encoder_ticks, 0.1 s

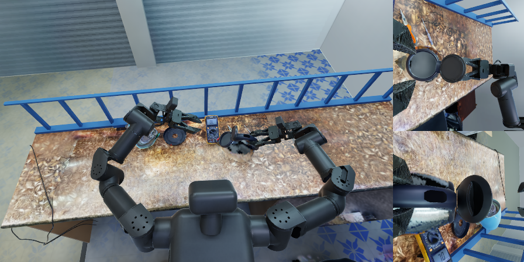R joints -71 -68 76 -79 -56 -3 72, 493 -244 200, 6 88 -48, 100 -6 1, 30. L joints -79 45 -61 -89 52 32 -64, 516 23 315, -4 -89 -46, -100 5 -1, 40. Camera -121 29 1226, 56 1 -83, -2 -100 -3
1242,1272,2916,1146,1408,2013,2868,30,1145,2554,1353,1038,2641,2408,1318,40

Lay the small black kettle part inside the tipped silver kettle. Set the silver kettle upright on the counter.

1272,1280,2914,1194,1388,1967,2894,0,1145,2554,1353,1038,2641,2408,1318,40
